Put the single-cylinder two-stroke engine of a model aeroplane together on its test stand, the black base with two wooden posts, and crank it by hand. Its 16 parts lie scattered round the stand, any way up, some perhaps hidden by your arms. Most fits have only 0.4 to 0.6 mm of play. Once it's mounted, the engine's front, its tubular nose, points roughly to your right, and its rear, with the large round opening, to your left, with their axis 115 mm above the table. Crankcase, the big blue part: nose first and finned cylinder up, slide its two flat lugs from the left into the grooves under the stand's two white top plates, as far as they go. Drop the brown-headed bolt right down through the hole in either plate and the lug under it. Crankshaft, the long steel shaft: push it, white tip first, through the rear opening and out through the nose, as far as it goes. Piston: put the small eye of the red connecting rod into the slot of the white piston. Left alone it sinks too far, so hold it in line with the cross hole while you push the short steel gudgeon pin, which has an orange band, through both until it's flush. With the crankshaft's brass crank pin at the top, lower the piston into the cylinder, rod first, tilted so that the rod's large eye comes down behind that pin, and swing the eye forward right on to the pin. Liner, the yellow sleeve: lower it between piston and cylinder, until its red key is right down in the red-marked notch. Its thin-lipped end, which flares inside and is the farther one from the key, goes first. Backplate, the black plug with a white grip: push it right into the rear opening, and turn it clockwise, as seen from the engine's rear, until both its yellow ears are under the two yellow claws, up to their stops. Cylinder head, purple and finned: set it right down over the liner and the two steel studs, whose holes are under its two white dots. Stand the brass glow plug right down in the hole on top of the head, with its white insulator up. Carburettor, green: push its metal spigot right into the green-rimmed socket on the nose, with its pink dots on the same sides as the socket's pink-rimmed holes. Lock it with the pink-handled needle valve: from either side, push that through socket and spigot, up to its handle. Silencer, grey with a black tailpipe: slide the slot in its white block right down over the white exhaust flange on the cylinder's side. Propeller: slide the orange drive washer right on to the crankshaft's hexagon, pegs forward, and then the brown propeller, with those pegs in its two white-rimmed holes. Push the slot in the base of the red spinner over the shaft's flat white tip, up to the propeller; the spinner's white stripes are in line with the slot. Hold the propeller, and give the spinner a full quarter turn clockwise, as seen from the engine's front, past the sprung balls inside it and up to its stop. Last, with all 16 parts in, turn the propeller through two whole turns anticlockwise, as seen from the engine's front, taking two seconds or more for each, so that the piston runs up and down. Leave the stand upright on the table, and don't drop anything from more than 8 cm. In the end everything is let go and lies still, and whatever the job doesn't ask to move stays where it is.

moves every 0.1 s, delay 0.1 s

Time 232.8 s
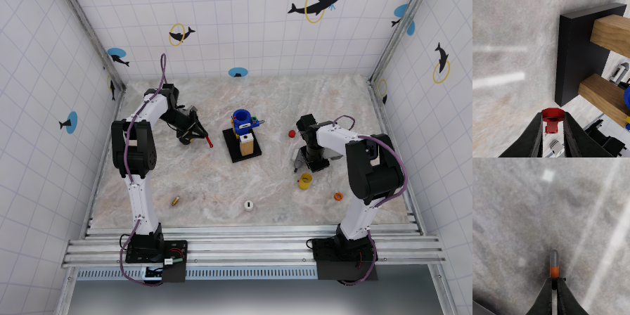C561 R565735370516599506532500405005 L466716397567574494573434518015

R500477479490495500500 L535468460538544486500
R495461474485487503500 L533469457539543484500
R488447474483481507500 L532470455539543483500
R479433479486474512500 L530471455540542481500
